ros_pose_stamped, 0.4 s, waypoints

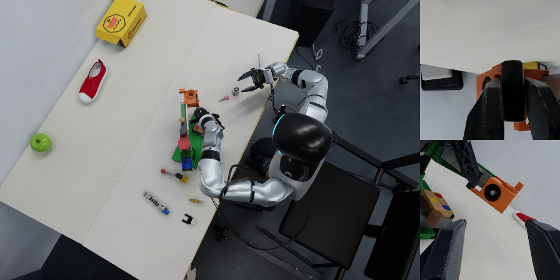R 267 -198 145, 55 83 13, 66 -52 54, 41. L 369 -32 128, 63 -44 -64, 56 83 -2, 15. Camera 156 274 1159, 11 -21 -97, -88 -47 0
right_pose: {position: {x: 0.2671, y: -0.1978, z: 0.1453}, orientation: {x: -0.470, y: -0.465, z: -0.734, w: 0.153}}
right_gripper: {position: 0.0406}
left_pose: {position: {x: 0.3686, y: -0.0318, z: 0.1280}, orientation: {x: 0.262, y: 0.866, z: -0.134, w: 0.403}}
left_gripper: {position: 0.0149}

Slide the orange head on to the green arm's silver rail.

right_pose: {position: {x: 0.2671, y: -0.1982, z: 0.1449}, orientation: {x: -0.471, y: -0.470, z: -0.731, w: 0.154}}
right_gripper: {position: 0.0415}
left_pose: {position: {x: 0.3608, y: -0.0231, z: 0.1262}, orientation: {x: 0.266, y: 0.868, z: -0.133, w: 0.398}}
left_gripper: {position: 0.0000}
